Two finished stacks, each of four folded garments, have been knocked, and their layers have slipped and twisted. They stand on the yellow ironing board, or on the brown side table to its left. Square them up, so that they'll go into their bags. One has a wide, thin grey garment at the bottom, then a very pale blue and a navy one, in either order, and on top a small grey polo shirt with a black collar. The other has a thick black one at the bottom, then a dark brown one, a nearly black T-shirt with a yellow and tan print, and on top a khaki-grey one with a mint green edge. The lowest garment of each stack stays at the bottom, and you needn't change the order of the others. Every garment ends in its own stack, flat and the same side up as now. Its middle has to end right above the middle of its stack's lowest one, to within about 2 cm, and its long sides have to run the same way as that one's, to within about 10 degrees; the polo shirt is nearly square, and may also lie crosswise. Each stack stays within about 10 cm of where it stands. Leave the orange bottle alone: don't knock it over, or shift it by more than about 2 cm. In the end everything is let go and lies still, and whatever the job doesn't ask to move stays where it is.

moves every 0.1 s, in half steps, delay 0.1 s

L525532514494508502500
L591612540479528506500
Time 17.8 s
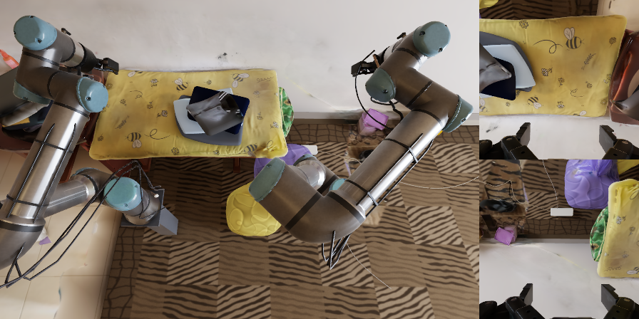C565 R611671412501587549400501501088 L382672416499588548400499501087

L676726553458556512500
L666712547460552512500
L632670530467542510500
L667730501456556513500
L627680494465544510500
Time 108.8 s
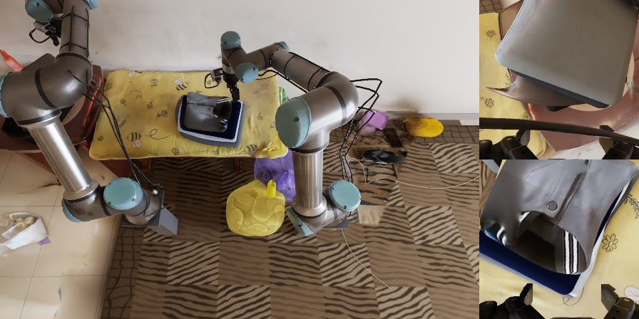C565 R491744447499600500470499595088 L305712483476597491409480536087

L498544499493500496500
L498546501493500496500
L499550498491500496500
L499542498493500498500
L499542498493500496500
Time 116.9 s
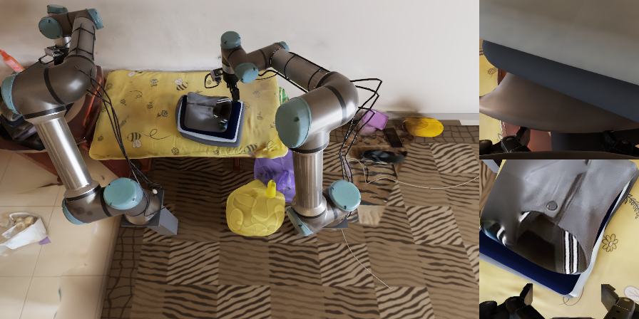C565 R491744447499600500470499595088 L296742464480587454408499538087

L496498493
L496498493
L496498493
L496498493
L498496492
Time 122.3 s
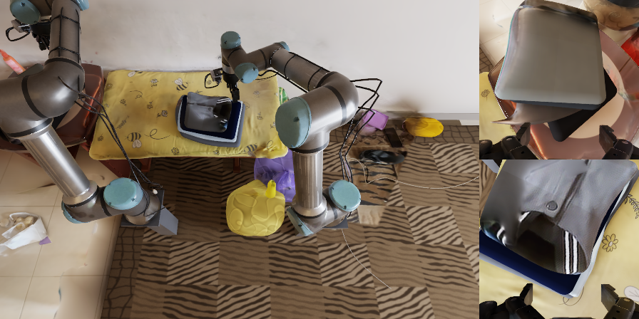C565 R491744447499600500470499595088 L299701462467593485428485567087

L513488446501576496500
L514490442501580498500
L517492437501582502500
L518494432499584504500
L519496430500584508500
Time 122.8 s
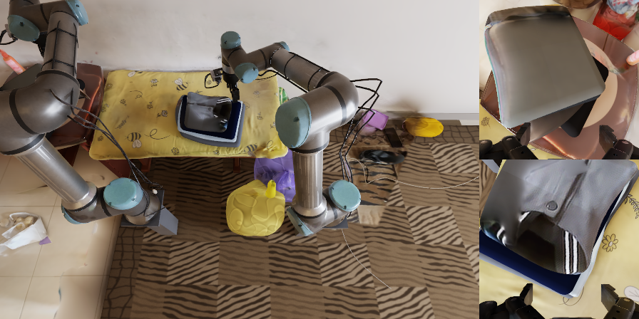C565 R491744447499600500470499595088 L301699453466594500463486592087

L520500427499584511500
L520502425500584513500
L521504423498582515500
L521506423499580517500
L523510422497576520500
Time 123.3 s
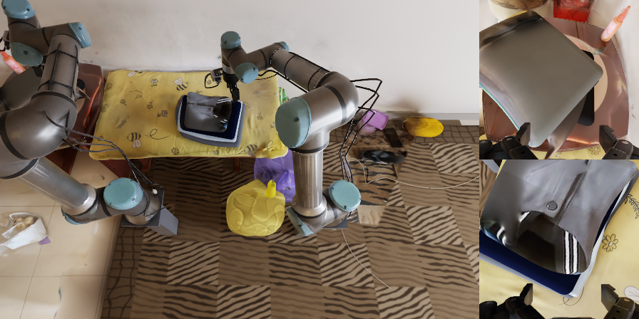C565 R491744447499600500470499595088 L304700443464592515507486599087

L521512423498574521500
L522512425498570521500
L521514429498566521500
L520514432498560521500
L519514438498554521500
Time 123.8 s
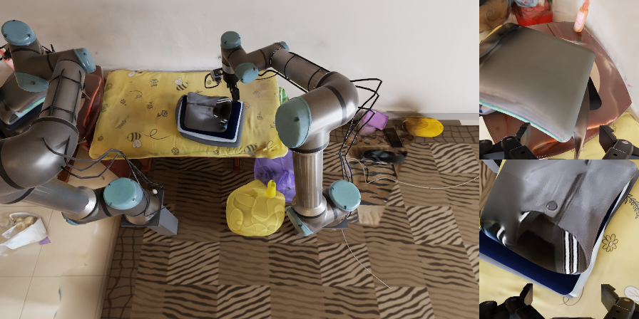C565 R491744447499600500470499595088 L307702432463588528543490590087

L517514443498548521500
L514512450497542520500
L512510457499536517500
L511508466498528513500
L507506475499520511500
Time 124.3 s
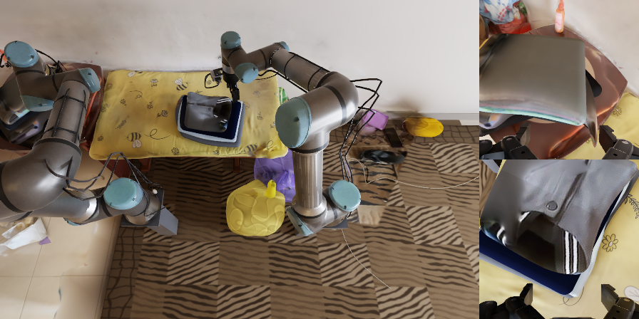C565 R491744447499600500470499595088 L310704424461585536564497577087

L506504484500512506500
L503502489501506504500
L500500494
hold
hold
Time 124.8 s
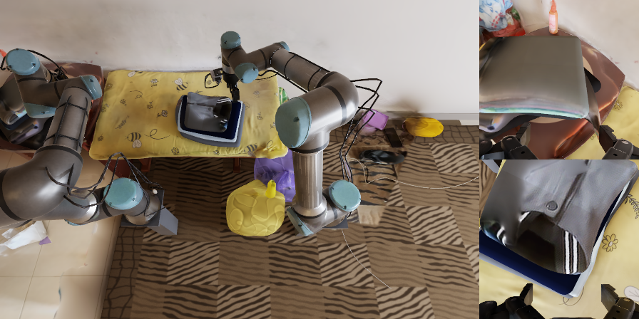C565 R491744447499600500470499595088 L311704423461584537567499574087

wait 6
L498512501501500502500
L498524501504500505500
L496536501507500508500
L496536501507500508500
L496540501504502507500
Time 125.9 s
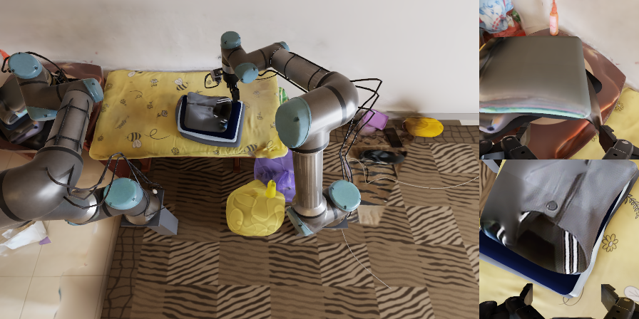C565 R491744447499600500470499595088 L310706422459583539567498574087

L498542501
L498546501
L501550502
L501540502
L501542502
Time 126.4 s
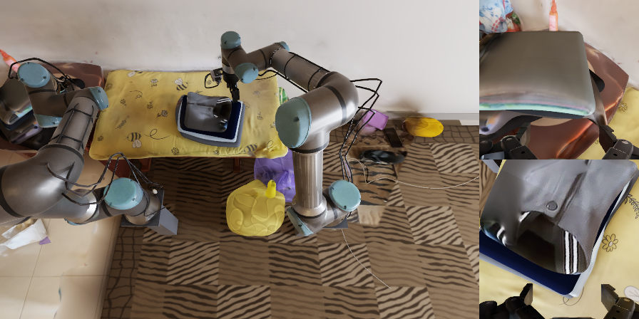C565 R491744447499600500470499595088 L310712422457581540568499573087

L501542502
L500546500
L500548500
L500540500
L500540500
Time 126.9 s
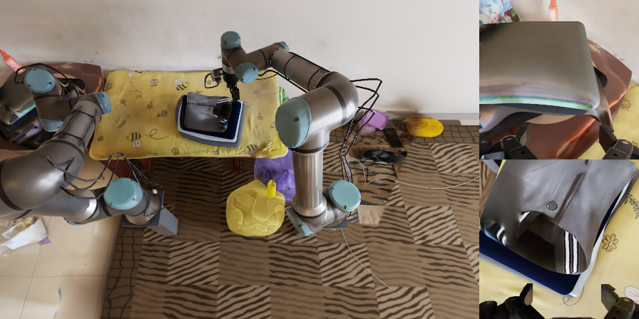C565 R491744447499600500470499595088 L310719422457581541568499573087

L500542500
L501546502
L500548500
L500540500
L500542500
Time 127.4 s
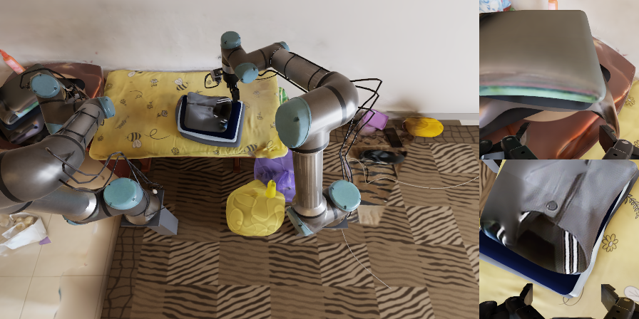C565 R491744447499600500470499595088 L310725422457581541568499573087

L500542500
L500546500
L500548500
L500540500
L500542500
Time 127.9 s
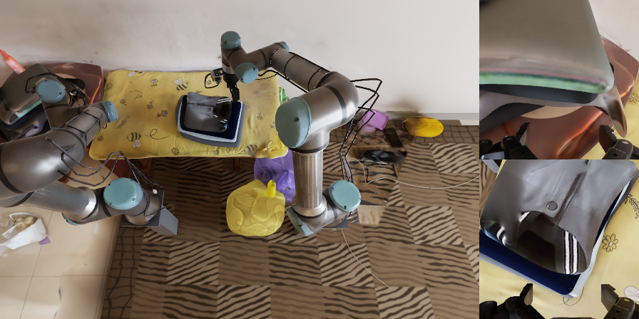C565 R491744447499600500470499595088 L310732422457581541568499573087

L500542500
L500546500
L500548500
L502540499
L501538502
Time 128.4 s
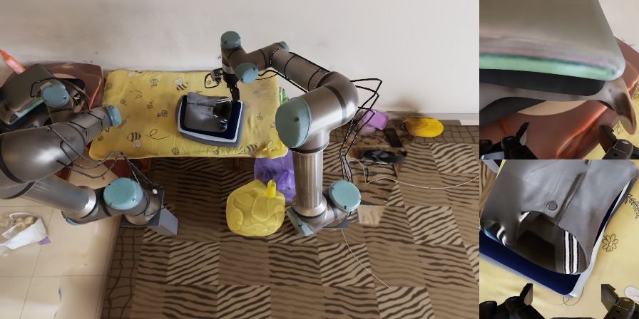C565 R491744447499600500470499595088 L309738422457581541568499573087

L501536502
L497532505
L495528506
L489520512
L484512515
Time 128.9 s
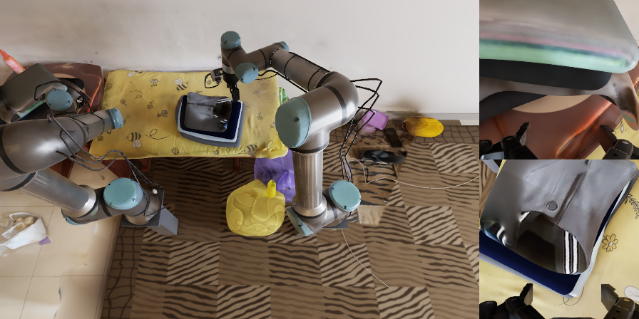C565 R491744447499600500470499595088 L309742423457581541568499573087

L478506519
L474500524
L477498528500496500500
L482496530500492500500
L486496531500486500500
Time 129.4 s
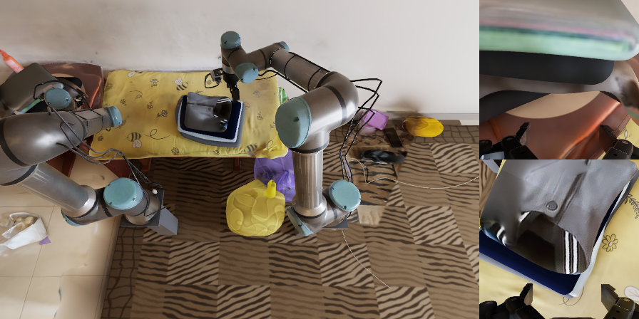C565 R491744447499600500470499595088 L306743425457581540568499574087

L489496532500484500500
L493496527500486500500
L493496527500486500500
L493496525500488500500
L492496523500488500500
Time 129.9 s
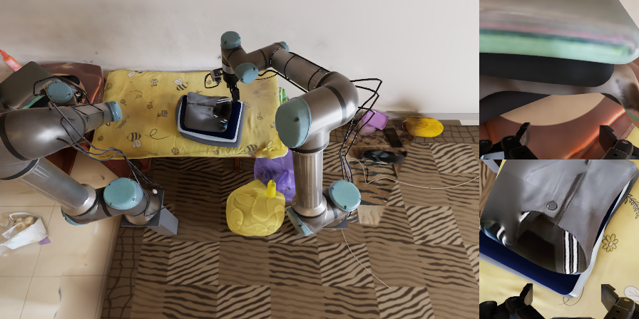C565 R491744447499600500470499595088 L305742429455581537562499578087

L492496523500488500500
L494496521500488500500
L494498521500488500500
L495498518500490500500
L495498518500492500500
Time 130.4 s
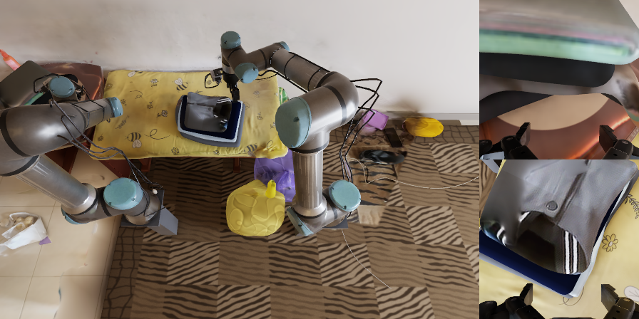C565 R491744447499600500470499595088 L304742432453581534557499582087

L494498516500492500500
L494498516500492500500
L496498514500494500500
L496498514500494500500
L495498512
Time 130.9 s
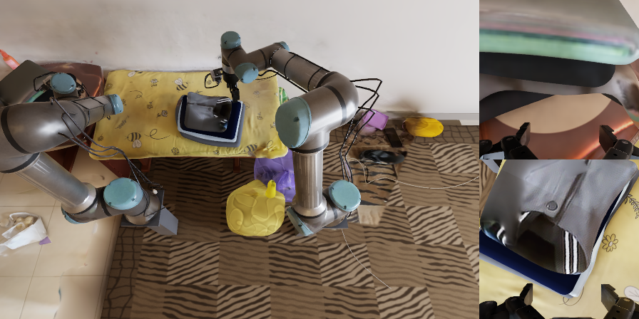C565 R491744447499600500470499595088 L303742434451581532554499584087

L497498511
L496498509500496500500
L496498509
L496498509500494500500
L496498509
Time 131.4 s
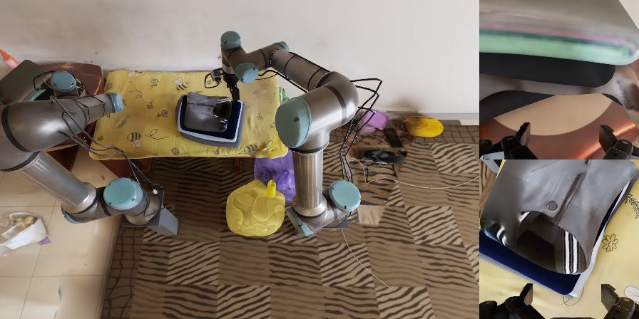C565 R491744447499600500470499595088 L302741435451581531552499585087

L497498511
L497498511500494500500
L498498509
L498498509
L496498509500496500500
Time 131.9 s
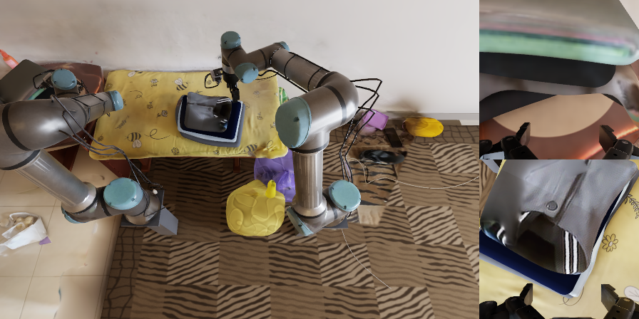C565 R491744447499600500470499595088 L302741436450581530550499587087

L496498509
L496500509
L498500507
L499500504
hold
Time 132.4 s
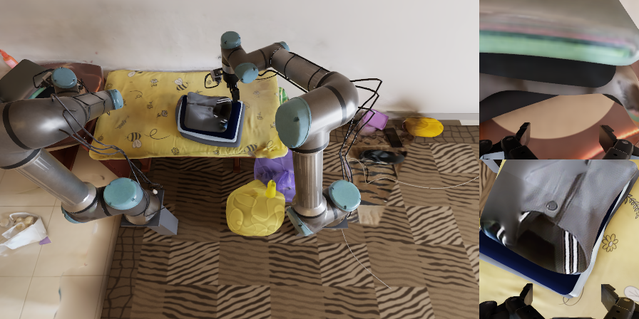C565 R491744447499600500470499595088 L301741437450581529549499587087

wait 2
L499496504501496502500
L498494507
L497490511500494500500
L494490514500492500500
L493490512500492500500
L495492512500492500500
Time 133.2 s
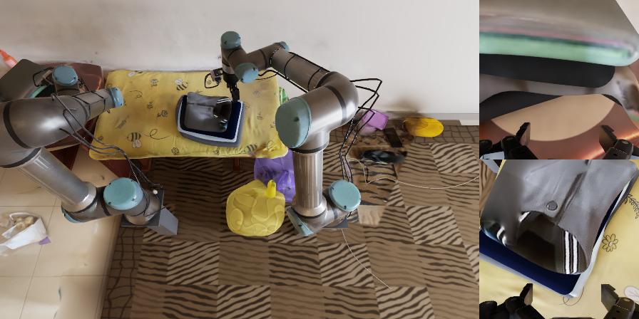C565 R491744447499600500470499595088 L301740439449581528547499588087

L496494509500494500500
L496496507
L496496507500496500500
L496498507
L497498505
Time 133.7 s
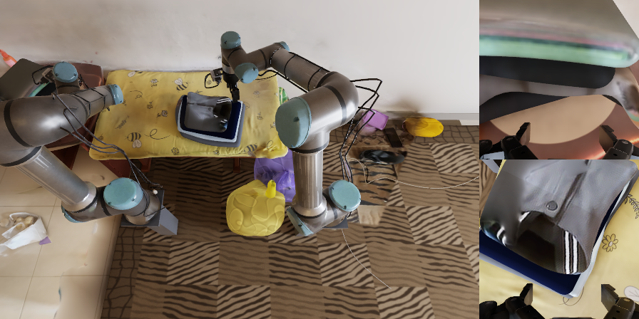C565 R491744447499600500470499595088 L300739440448581526544499590087

L497498505500496500500
L497498505
L497498505500496500500
L497498505
L497498505500496500500
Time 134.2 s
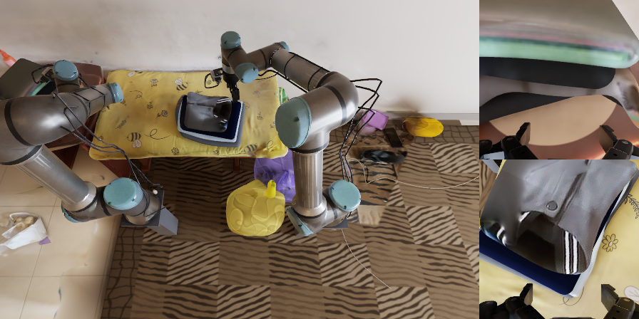C565 R491744447499600500470499595088 L300739441447581525542499591087

L497500505
hold
hold
hold
hold
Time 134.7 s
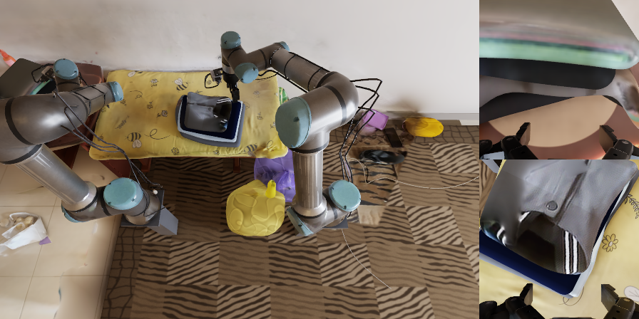C565 R491744447499600500470499595088 L300739442447581525541499591087

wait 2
L506500500
L513500500
L515506510
L518512520
L518518526500502500500
L518524532
L516520533
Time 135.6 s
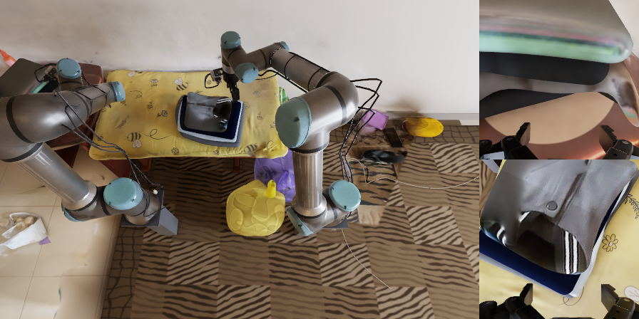C565 R491744447499600500470499595088 L302740444447581525541499591087

L508516527
L502510520
L495502518
L491496517502498499500
L489492518502494499500
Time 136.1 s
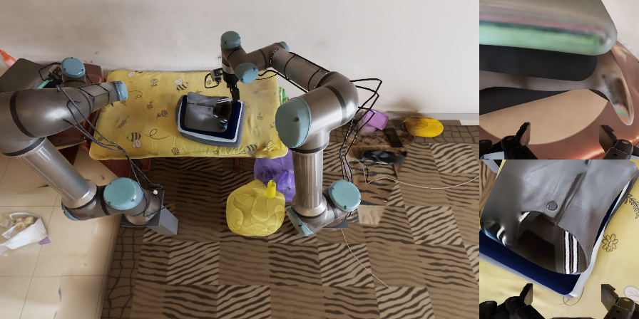C565 R491744447499600500470499595088 L303742448447581525541499591087

L487490518500490500500
L485490521500488500500
L483490522500486500500
L487492518500488500500
L486494517500488500500
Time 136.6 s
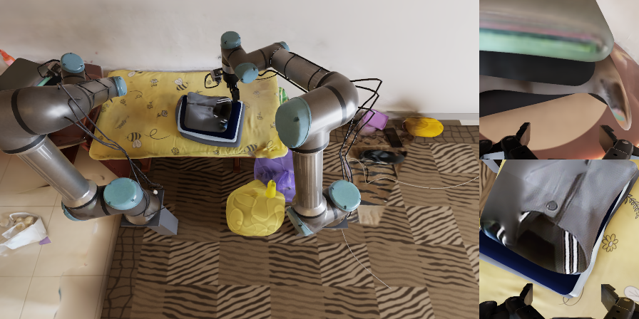C565 R491744447499600500470499595088 L300741451446581522536499593087

L488494516500488500500
L487496514500488500500
L491496511500492500500
L491498511500492500500
L491498511500492500500
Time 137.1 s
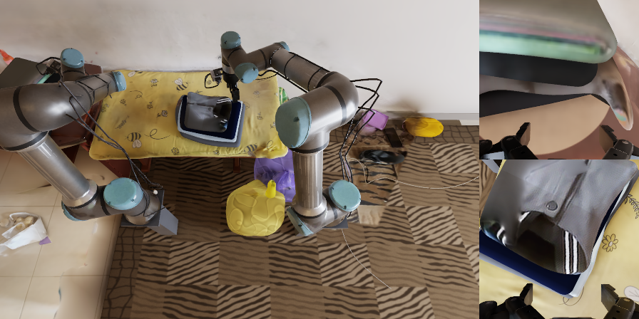C565 R491744447499600500470499595088 L299740453445581519532499595087

L490498509500492500500
L490498509500492500500
L492498507500494500500
L492498507
L492498507500494500500
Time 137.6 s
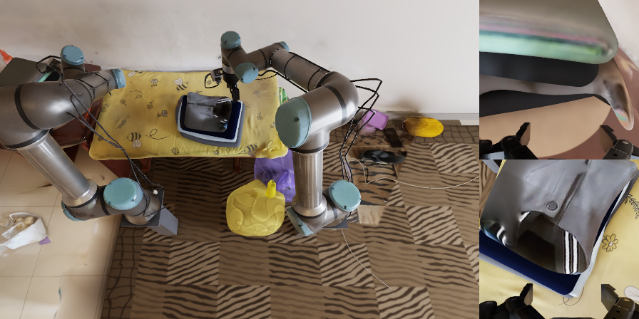C565 R491744447499600500470499595088 L298740454444581517528499596087

L492498507
L492498507
L493498506500494500500
L493500504
L493500504
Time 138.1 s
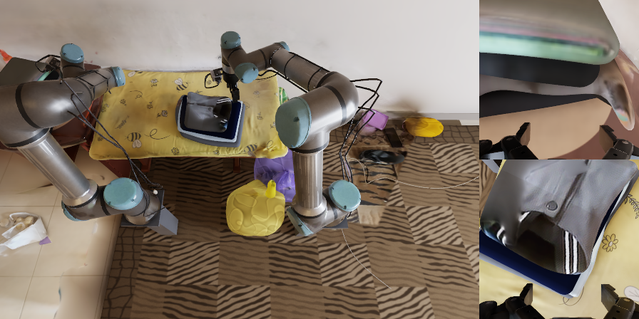C565 R491744447499600500470499595088 L297740455444581516526499597087

L493500504
L493500504500496500500
L493498504
L493498504500494500500
L493498504
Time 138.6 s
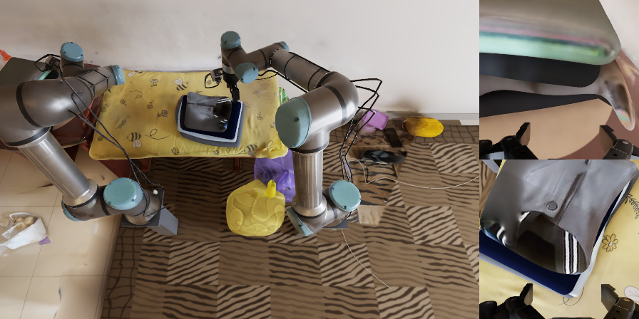C565 R491744447499600500470499595088 L296740456443581515524499597087

L493498504
L495500504
L496500501
hold
hold
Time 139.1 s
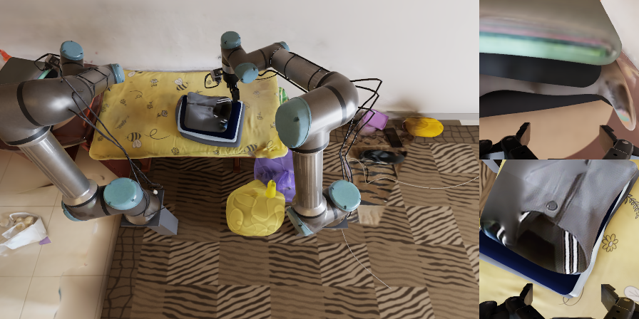C565 R491744447499600500470499595088 L295740457443581514522499598087

hold
L505502509499494498500
L513504517497490497500
L520504525497488497500
L520504534498482494500
L516504541500478494500
L511504545502472493500
L508504541502474493500
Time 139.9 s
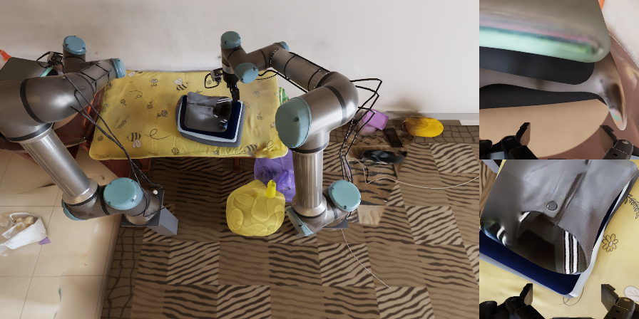C565 R491744447499600500470499595088 L297740461444582509514499599087

L506504542502472493500
L504504543502472493500
L505504544504470493500
L504504541505474494500
L502504541506468492500
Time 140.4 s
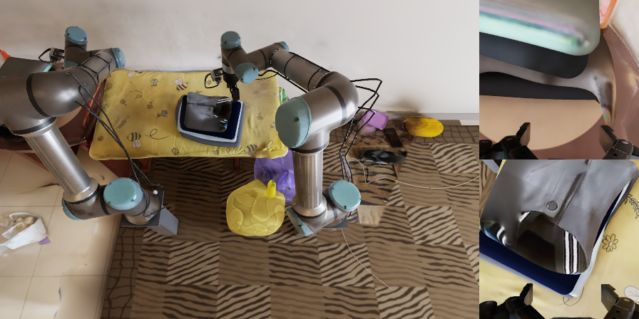C565 R491744447499600500470499595088 L297741467446584501498497600087

L500506542506462492500
L499504538506464492500
L497506538507460490500
L497506538507458490500
L497506534507462490500
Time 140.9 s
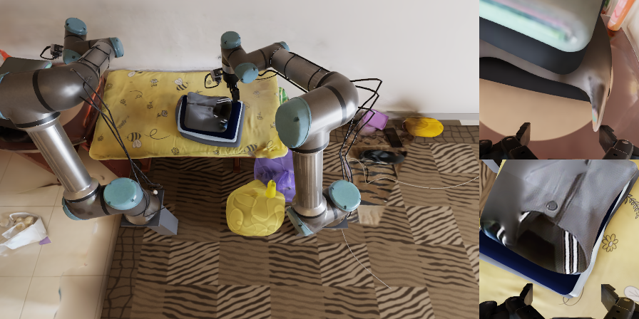C565 R491744447499600500470499595088 L297741473450586495481495598087

L493506527508458491500
L489506520508452491500
L485506513508448491500
L482506509508444491500
L481504508508442491500
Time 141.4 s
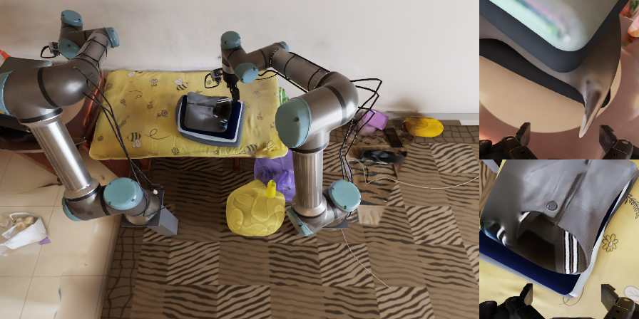C565 R491744447499600500470499595088 L296742477456589488458492591087

L481504508508440491500
L477504499505452494500
L472504489503466495500
L473502487501478498500
L475500493501484498500
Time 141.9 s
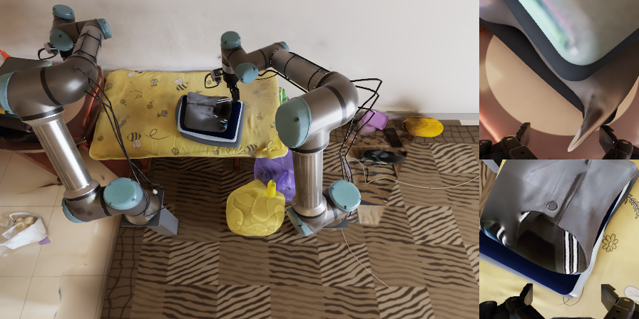C565 R491744447499600500470499595088 L292742477463591480436491576087

L475498499499488498500
L473496506500486500500
L470494511500486500500
L476496509500488500500
L474496512500488500500
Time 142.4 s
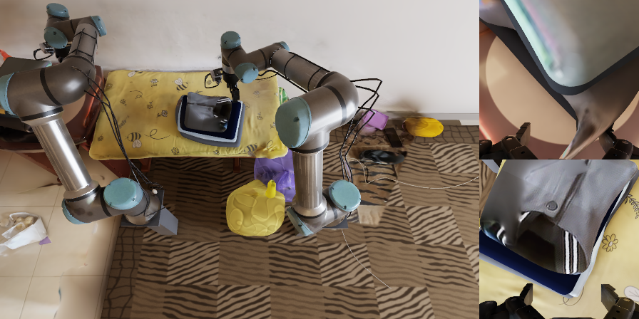C565 R491744447499600500470499595088 L287742477466591477429491570087

L476498511500488500500
L478498509500488500500
L478498509500488500500
L477498507499490498500
L477498507499490498500
